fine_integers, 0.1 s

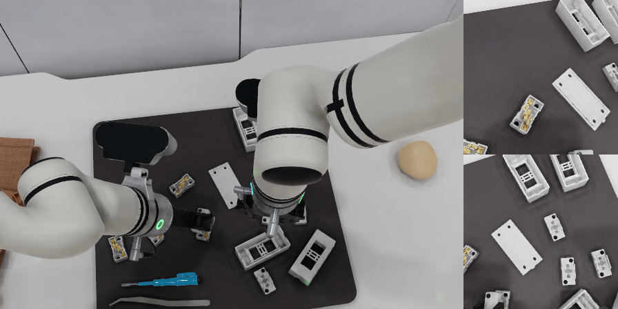R 337 -50 109, 14 -4 -99, -29 -96 0, 33. L 366 50 43, 21 -37 -90, -39 -88 27, 20. Camera 92 34 789, 45 -6 -89, -13 -99 0
33748,-4997,10864,30798,-4519,2230,3338,36628,4985,4267,27285,-5027,4052,1981

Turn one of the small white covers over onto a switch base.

33748,-4972,10871,30803,-4523,2217,3294,36547,4988,3693,27264,-5018,4032,0
